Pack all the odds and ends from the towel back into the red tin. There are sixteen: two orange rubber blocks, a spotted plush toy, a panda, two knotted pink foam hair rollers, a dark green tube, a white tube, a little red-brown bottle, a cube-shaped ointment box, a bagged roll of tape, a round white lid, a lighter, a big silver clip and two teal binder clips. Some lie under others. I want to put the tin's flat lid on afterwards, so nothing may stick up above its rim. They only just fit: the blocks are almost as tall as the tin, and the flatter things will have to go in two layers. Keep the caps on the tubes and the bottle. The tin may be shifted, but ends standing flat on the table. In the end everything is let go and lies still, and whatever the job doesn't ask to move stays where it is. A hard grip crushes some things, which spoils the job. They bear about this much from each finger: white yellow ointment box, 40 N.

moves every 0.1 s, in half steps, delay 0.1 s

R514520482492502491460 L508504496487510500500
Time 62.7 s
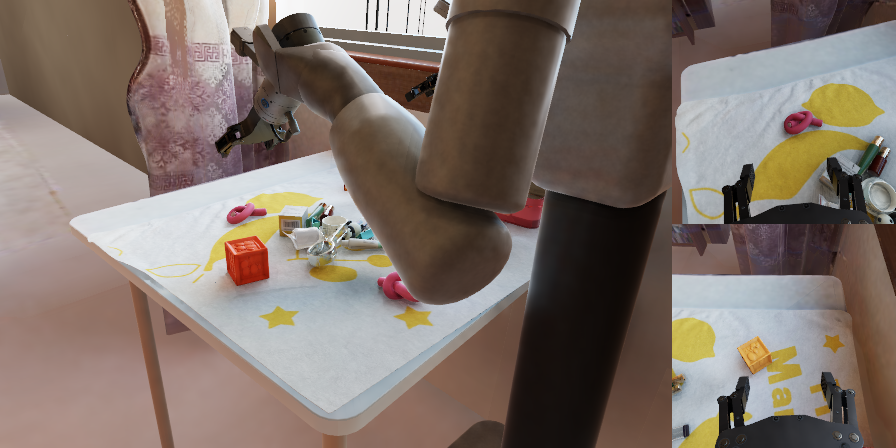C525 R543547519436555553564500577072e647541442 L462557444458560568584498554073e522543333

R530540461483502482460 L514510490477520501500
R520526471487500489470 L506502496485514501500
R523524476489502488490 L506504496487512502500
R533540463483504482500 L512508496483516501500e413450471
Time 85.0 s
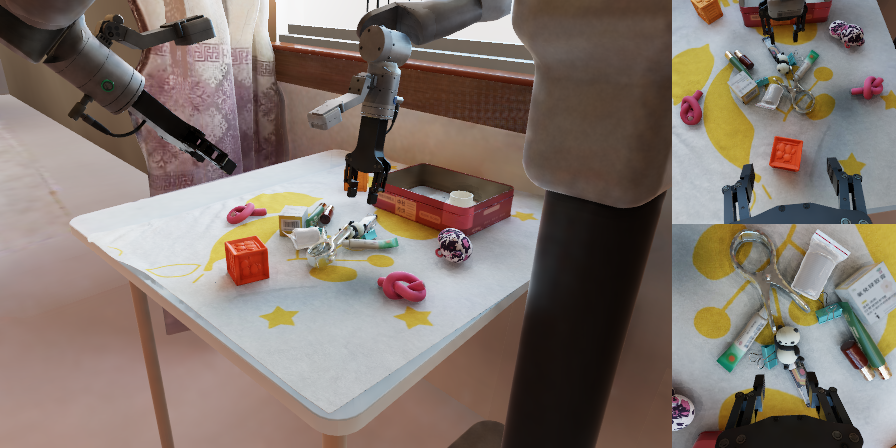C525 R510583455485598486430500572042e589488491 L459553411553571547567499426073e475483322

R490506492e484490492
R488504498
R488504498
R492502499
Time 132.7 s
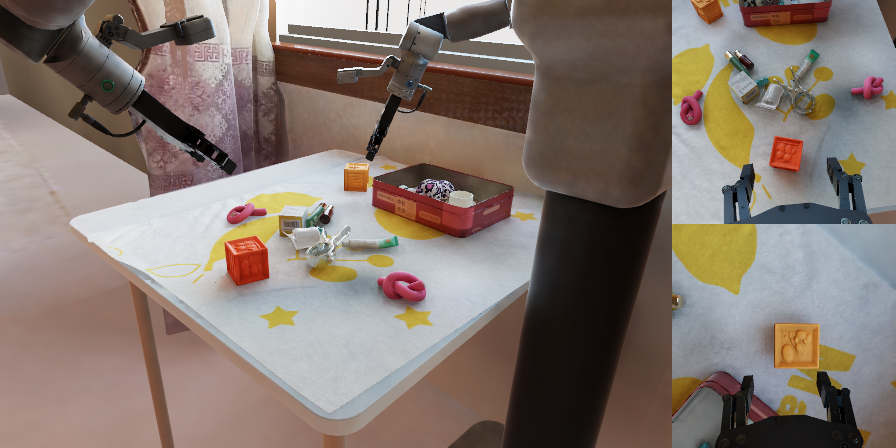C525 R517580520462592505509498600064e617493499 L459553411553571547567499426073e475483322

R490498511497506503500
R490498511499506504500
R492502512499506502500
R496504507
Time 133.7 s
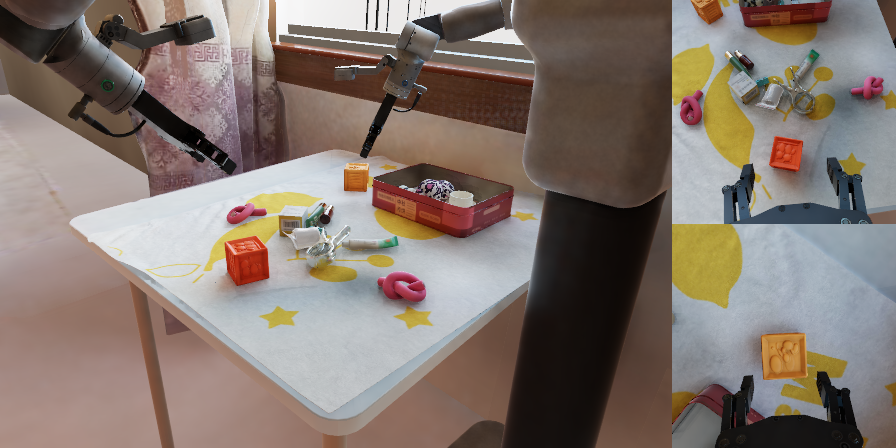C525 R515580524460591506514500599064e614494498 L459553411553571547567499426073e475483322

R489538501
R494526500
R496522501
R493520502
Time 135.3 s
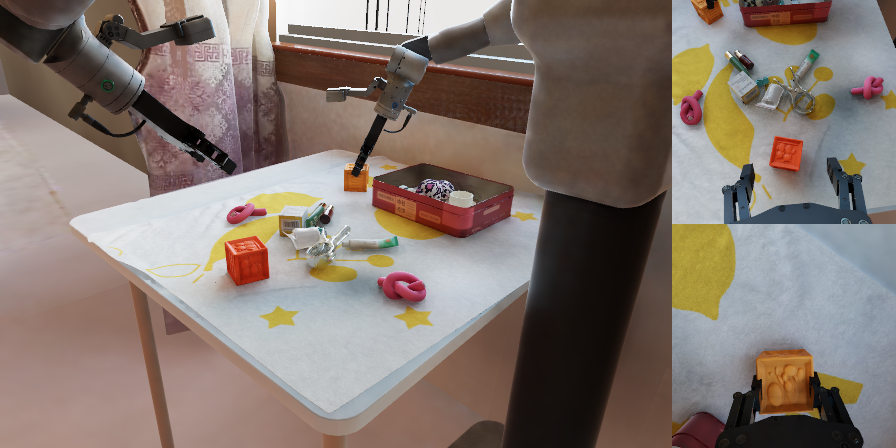C525 R510591524459591506514500599045e606498495 L459553411553571547567499426073e475483322

R500500500500500500492
R500476500500504500492
R500452500500506500492
R499420502500518500490
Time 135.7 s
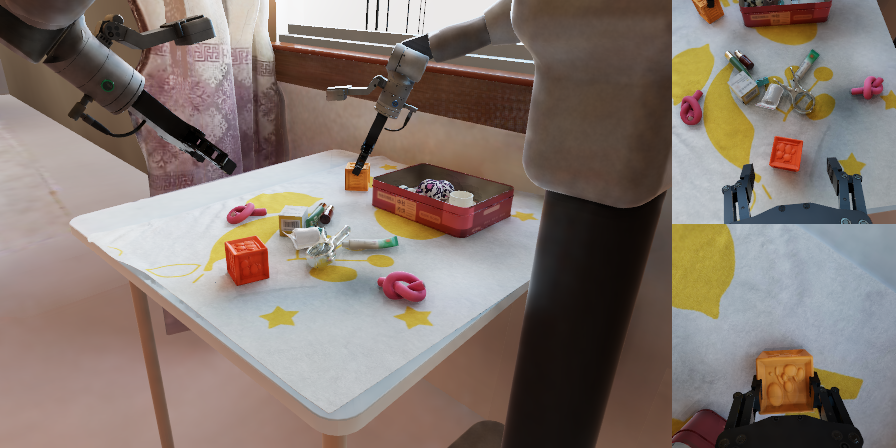C525 R511589524460592506516500599045e608498495 L459553411553571547567499426073e475483322

R503404503501532498490
R525426489500530500490
R549458478497526501490
R553482479498522499490
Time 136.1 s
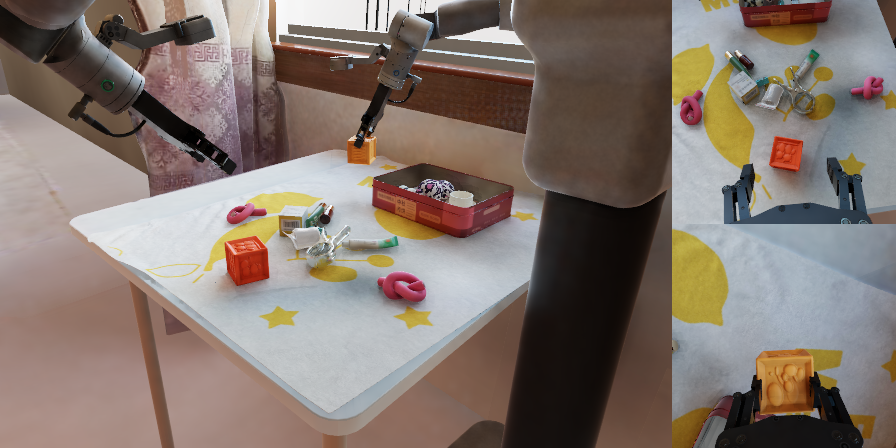C525 R517573523465592515539500592046e617498497 L459553411553571547567499426073e475483322

R553490479500522500490e556498504
R562498476500524500490e562490503
R564502485503522499490
R559504479502522501490
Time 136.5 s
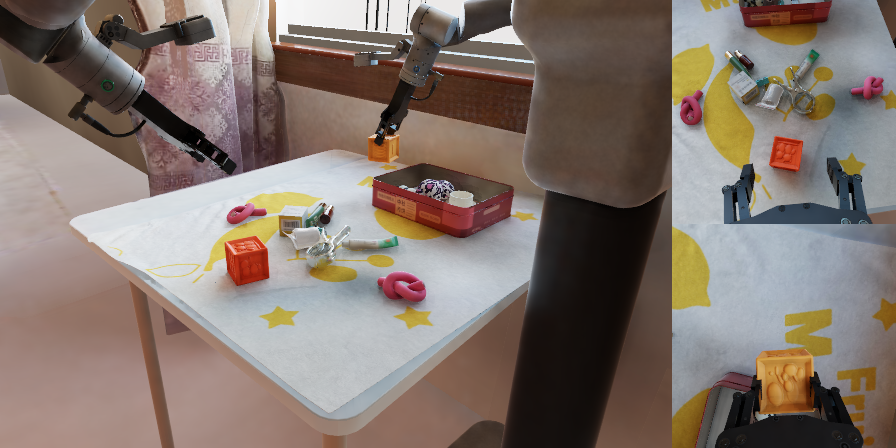C525 R527572520467592520552500585046e627499497 L459553411553571547567499426073e475483322

R560504478501524503490
R557504479500520500490
R536504487500510500490
R527502490501510503490
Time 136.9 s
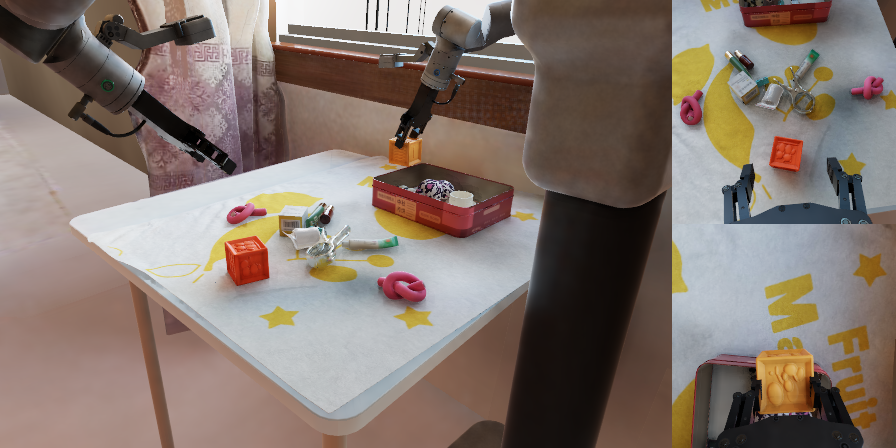C525 R538573516470592525565500576046e637499496 L459553411553571547567499426073e475483322

R528500490501512503490
R529502488500510500490
R523500493500508500490
R519500494500506500490
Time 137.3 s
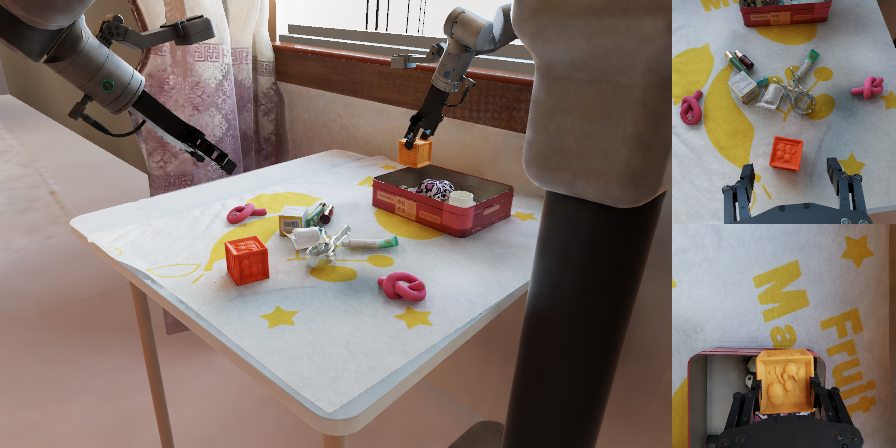C525 R543573514471592528570500571046e641499495 L459553411553571547567499426073e475483322

R516500495500506500490
R514500496502506501490
R514500496502506501490
R515500494500506500490
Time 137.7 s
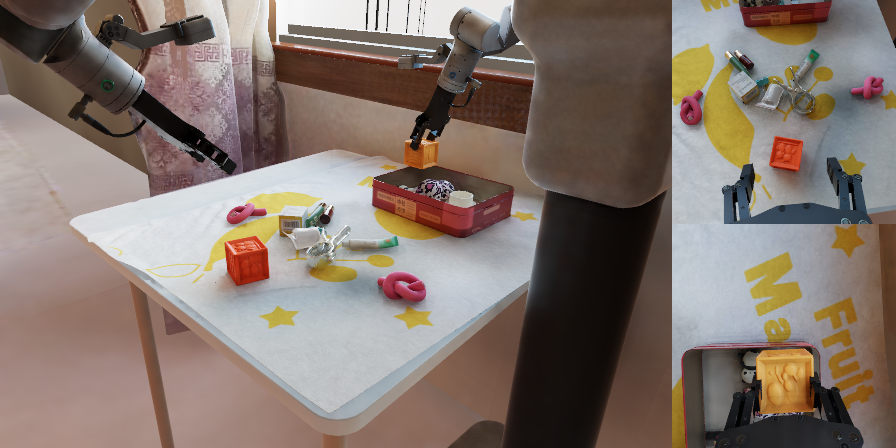C525 R547573514473591530574500568046e644499494 L459553411553571547567499426073e475483322

R512500496
R504500499e505488504
Re501488504
R499496502
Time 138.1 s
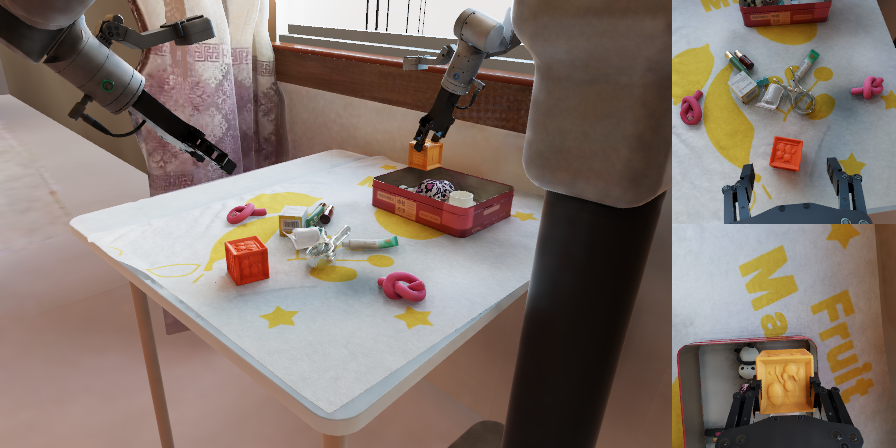C525 R548574513474592530575500566046e645498494 L459553411553571547567499426073e475483322

R499496502
hold
hold
R498504506497502501490
R496512511494504500490
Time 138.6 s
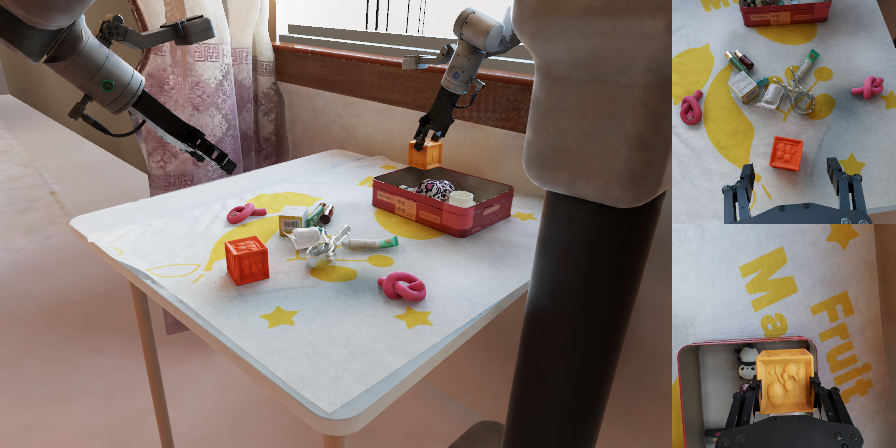C525 R548574513473592530575500566046e645497494 L459553411553571547567499426073e475483322

R499528510
R496536505
R501532498
R501528498
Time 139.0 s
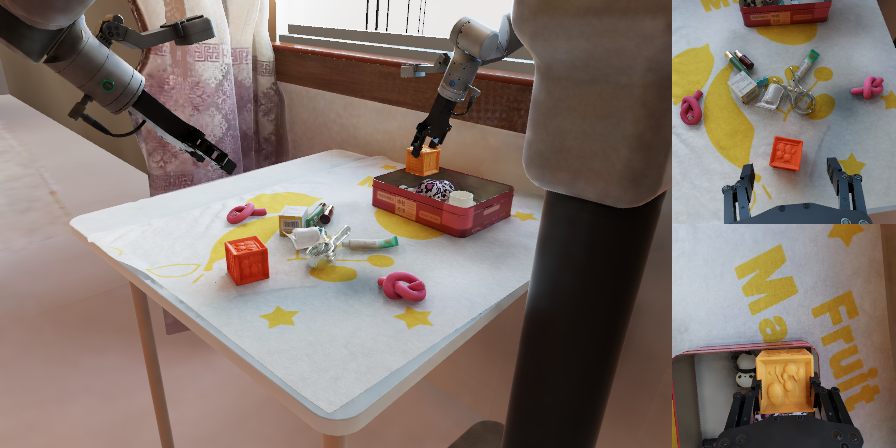C525 R548579514474592528576502565046e643499494 L459553411553571547567499426073e475483322

R499528502
R503522499
R503518499
R500518500
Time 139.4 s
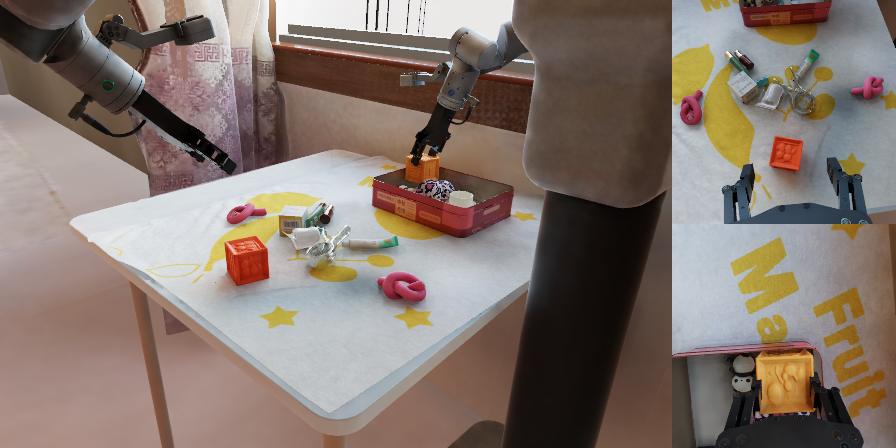C525 R547583515474592528576502565046e643500494 L459553411553571547567499426073e475483322

R501520498
R501514498
R503514499
R504516501
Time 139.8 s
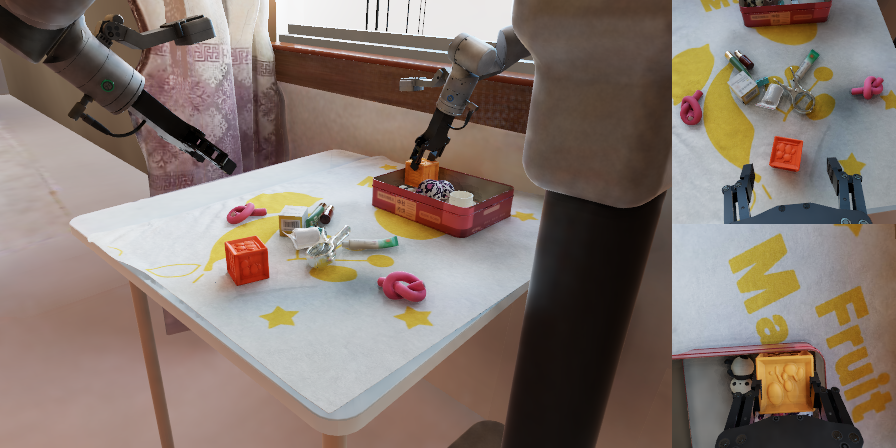C525 R547585514474592528576502565046e642501494 L459553411553571547567499426073e475483322

R504516501
R502512501498500499514
R501508498500500500511
R503504499500500500507
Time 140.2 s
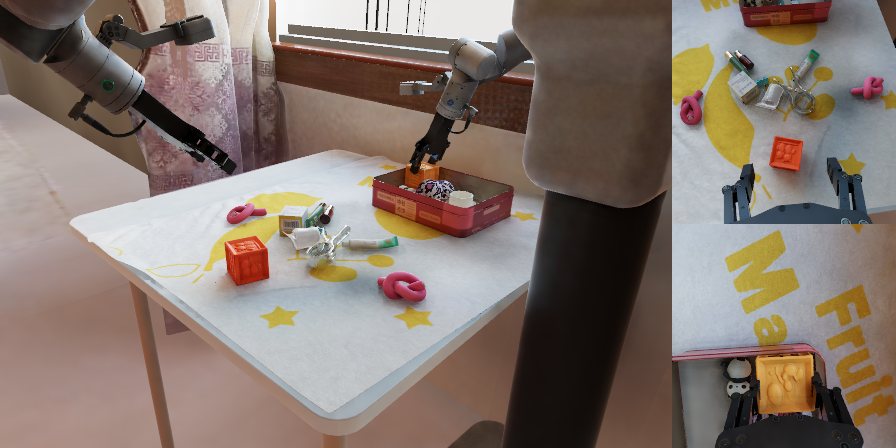C525 R548587515474592528576502565052e642502493 L459553411553571547567499426073e475483322

R501504496
hold
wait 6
R500478500 L501522503495506509494
R500456500 L504546506491510516494
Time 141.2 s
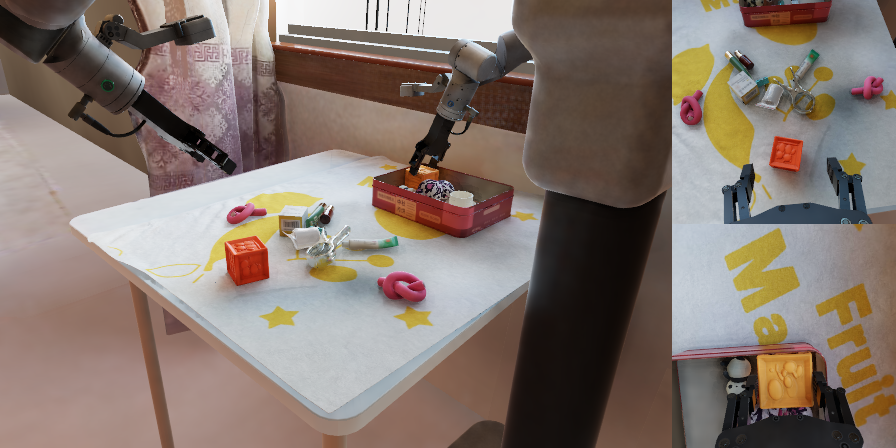C525 R548588514474593527576502565056e642501493 L459554411552572546566500425072e475483322

R510440522491492501500 L511554512488514517495
R522438537482484498500 L509558511488514517500
R523450545486490498500 L508540509492510512500
R522460547487490500500 L508540507490510511500
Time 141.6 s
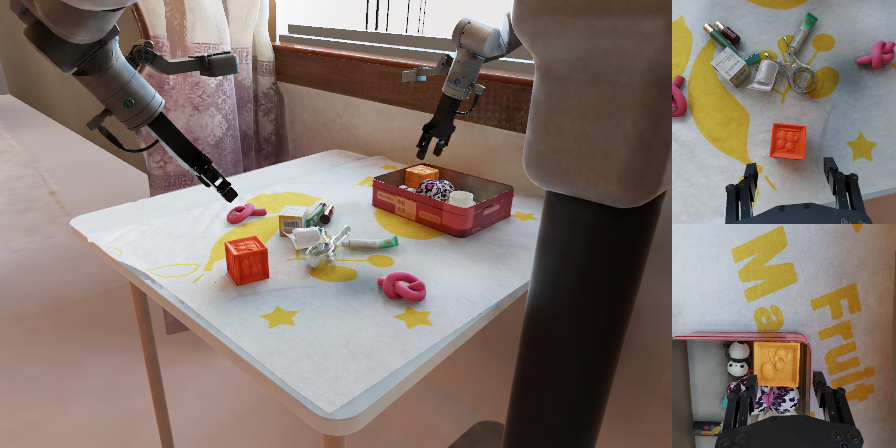C525 R551578516474595516571507570056e646496494 L459564413546581536560502420066e474485326

R529468545483488501500 L506546508489512513500
R533468553485492499500 L510542509492512512500
R519480533494496500500 L505524504494506506500
R512484527496496501500 L506520502495506503500e492492516
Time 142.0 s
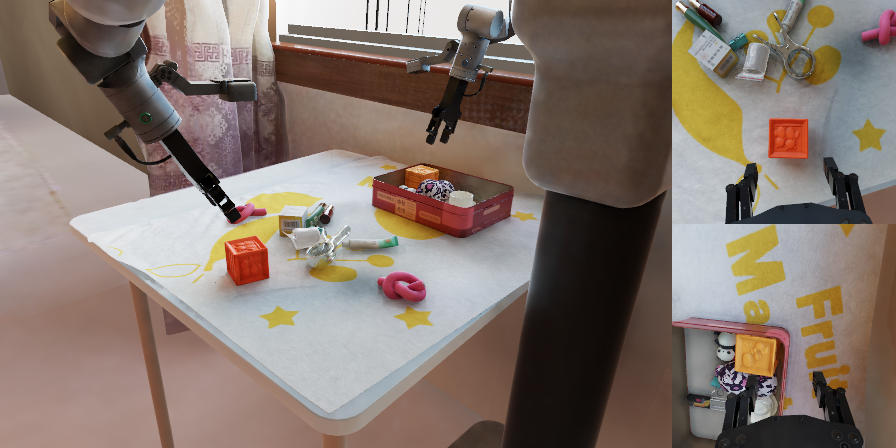C525 R557573523474596503565515575056e647492495 L460572414541587527554501416066e472486331

R514484521491494501500 L503522503494506504500e492490518
R513482530493496502500 L501520504496506507500
R511486525496496501500e496476507 L499516504496504505500
R508488520496498501500e495472509 L501512503497504503500
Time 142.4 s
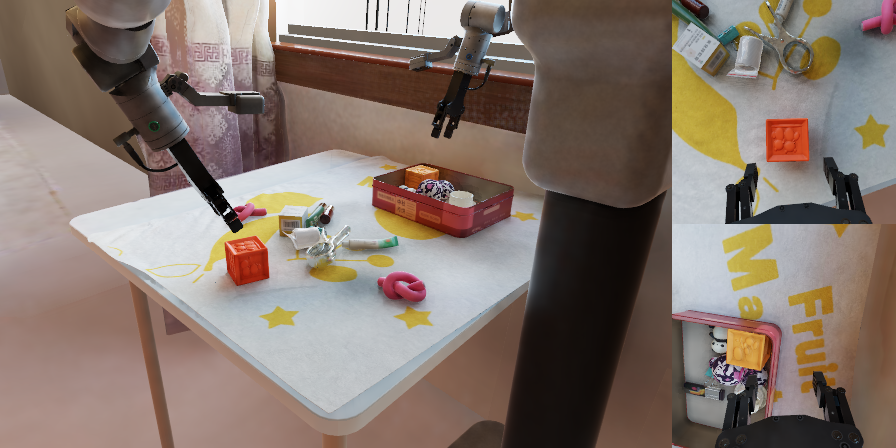C525 R560571527473596495561521577056e647490496 L461577415539589523550500413066e471486334

R510488520498498499500 L499512502497504503500
R509488518497498501500 L500512500497502503500
R508490513496498501500 L501512503497502503500
R510490516496498499500 L504512501497502503500
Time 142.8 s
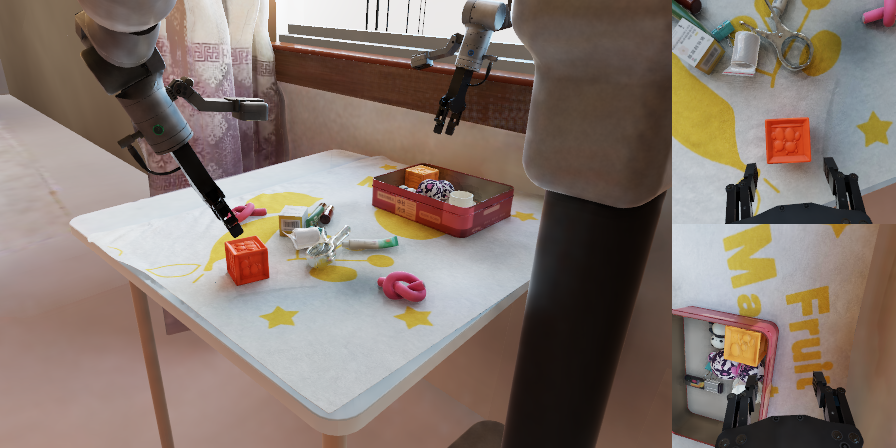C525 R561570529473596492559523577056e646487497 L460578415537591520549500413066e471486335

R508492515 L504510501e496488511
R501492511 L503506499e496486507
R499496504
R499496504
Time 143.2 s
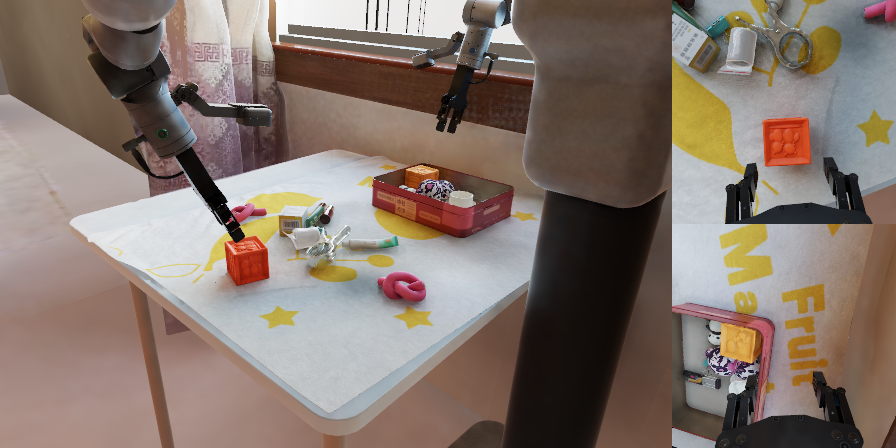C525 R563569531474596490559524577056e645484498 L461580415536591519548499412066e470485337

R499496504
R499496504
R499498504
R499498504
R499498502
R499496502
R499496502
R499496504
R499498504
R499498502
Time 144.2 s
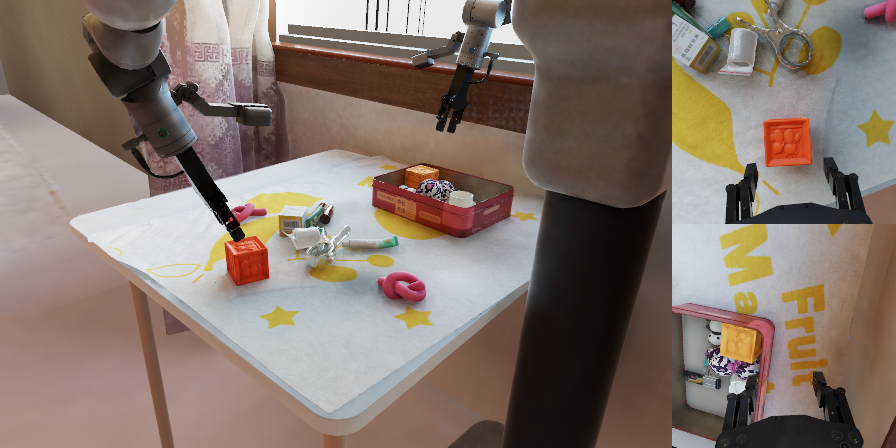C525 R563569531474596490559524577056e645484498 L461580415536591519548499412066e470485337

hold
R499496502
R499496502 L507516504
R499496502 L512530508499502502500
R499498504 L514536502
